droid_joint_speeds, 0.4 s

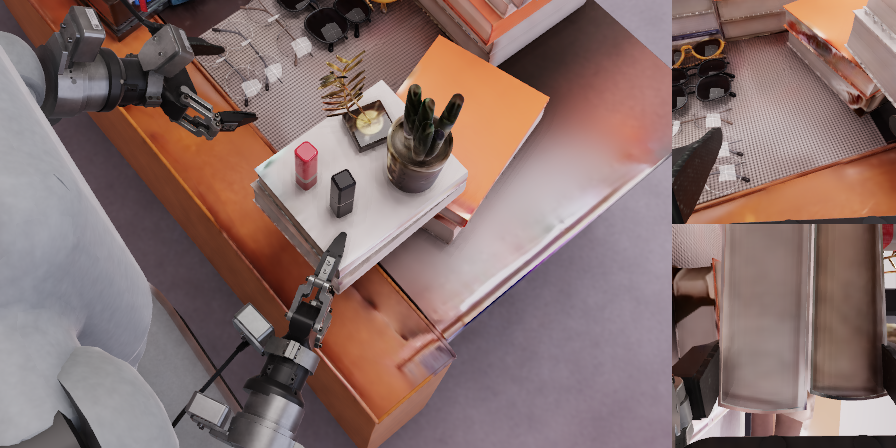R joints -88 57 -11 87 -75 -9 45, 285 -44 153, 84 54 0, 1 -1 100, 81. L joints 113 -73 -27 -121 -12 12 -1, 300 197 168, 79 -15 -59, -16 -99 4, 100. Camera 99 -306 1055, 20 30 -93, 83 -56 0

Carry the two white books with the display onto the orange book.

[0.29, -0.09, 0.00, -0.09, 0.03, 0.30, -0.11, 0.61, 0.00, 0.00, 0.00, 0.00, 0.00, 0.00, 0.00, 0.00]
